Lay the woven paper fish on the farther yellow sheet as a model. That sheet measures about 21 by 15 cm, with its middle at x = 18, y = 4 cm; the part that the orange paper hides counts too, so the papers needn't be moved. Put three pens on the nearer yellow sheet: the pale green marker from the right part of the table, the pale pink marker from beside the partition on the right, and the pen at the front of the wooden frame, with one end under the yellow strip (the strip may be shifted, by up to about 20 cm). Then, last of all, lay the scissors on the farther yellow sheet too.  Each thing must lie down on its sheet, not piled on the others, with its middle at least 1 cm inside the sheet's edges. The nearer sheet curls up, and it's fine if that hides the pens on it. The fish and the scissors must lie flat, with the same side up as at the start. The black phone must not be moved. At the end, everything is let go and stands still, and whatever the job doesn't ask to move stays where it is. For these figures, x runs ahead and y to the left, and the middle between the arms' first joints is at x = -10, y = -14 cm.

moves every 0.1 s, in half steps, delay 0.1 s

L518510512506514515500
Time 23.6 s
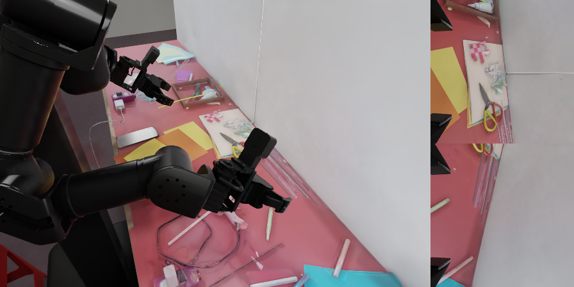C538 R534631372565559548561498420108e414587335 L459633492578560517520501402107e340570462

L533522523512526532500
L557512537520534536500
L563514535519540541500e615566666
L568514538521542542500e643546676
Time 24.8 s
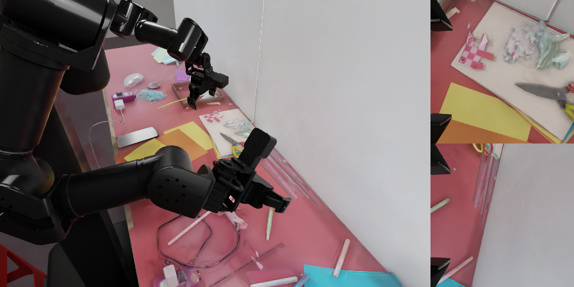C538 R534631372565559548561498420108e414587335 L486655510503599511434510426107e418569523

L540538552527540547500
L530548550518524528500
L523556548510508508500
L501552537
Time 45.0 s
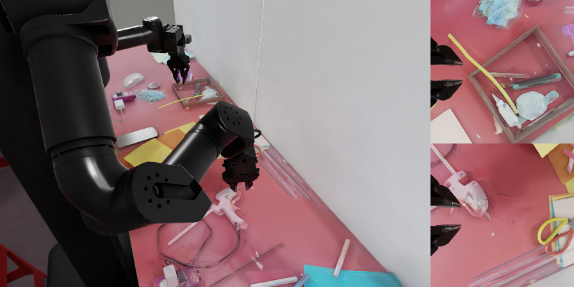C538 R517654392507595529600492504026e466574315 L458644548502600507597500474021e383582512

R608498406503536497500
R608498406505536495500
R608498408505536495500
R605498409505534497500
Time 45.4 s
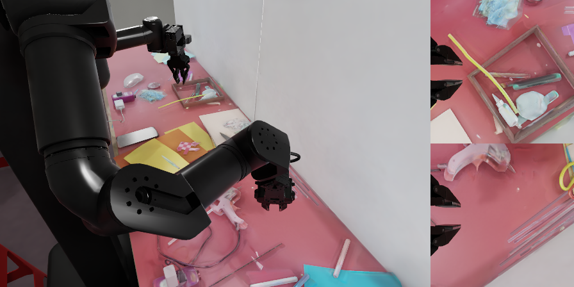C538 R539654374516594529597490480026e466572313 L458644548502600507597500474021e383582512

R609496412505534497500
R609496410505536497500
R604502422505536497500
R599506429505536497500
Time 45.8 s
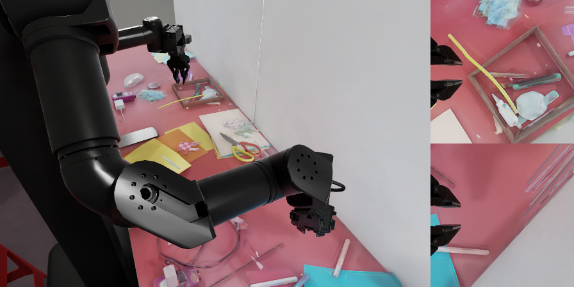C538 R559655355524593527589490456026e471573317 L458644548502600507597500474021e383582512

R583522454505524497500
R569534472503512497500
R542540493
R524536506
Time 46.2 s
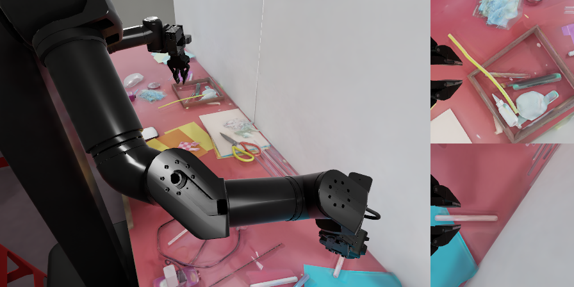C538 R574661346529592525582490444026e479574326 L458644548502600507597500474021e383582512

R512518507
R505504503
R504498501
hold
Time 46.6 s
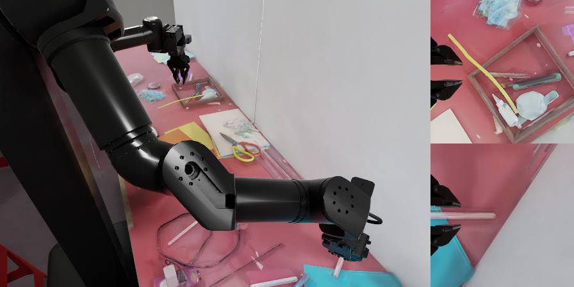C538 R576664347529592526582490443026e483575331 L458644548502600507597500474021e383582512

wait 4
R508518508
R517536518
R516540521
R514532515
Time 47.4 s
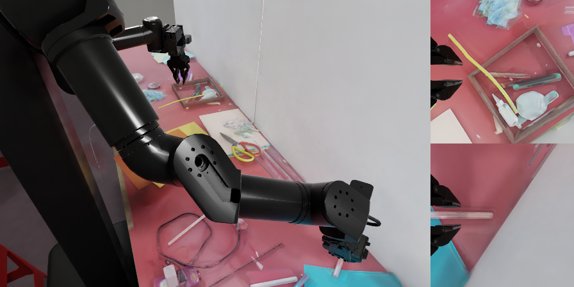C538 R578669349529592526582489444026e486574336 L458644548502600507597500474021e383582512

R510522508
R506514507
R505506503500500500475
R502502499500500500475
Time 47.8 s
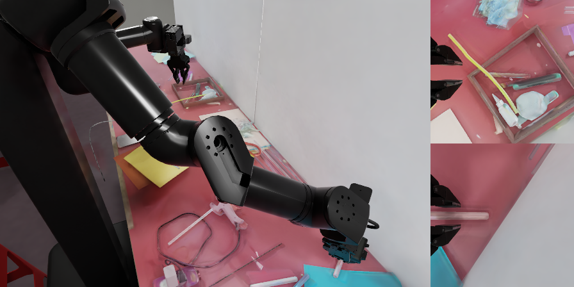C538 R580673351529592526582490444021e492572344 L458644548502600507597500474021e383582512

R500500500500502500485
R500500500500500500490
R499500498500500500490
R499500498500500500490
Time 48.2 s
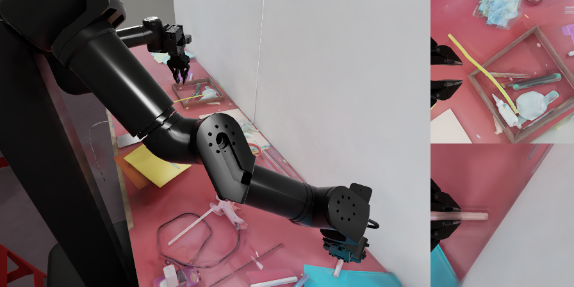C538 R580674351530592525582489444012e492572345 L458644548502600507597500474021e383582512

R497480497
R494462491
R493450489
R492448492
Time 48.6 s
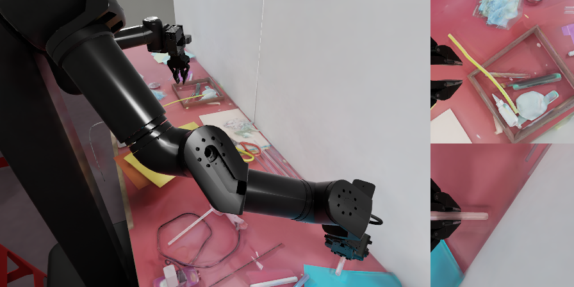C538 R580668350529592525582489443011e488574339 L458644548502600507597500474021e383582512

R495468495
R498490499
hold
hold
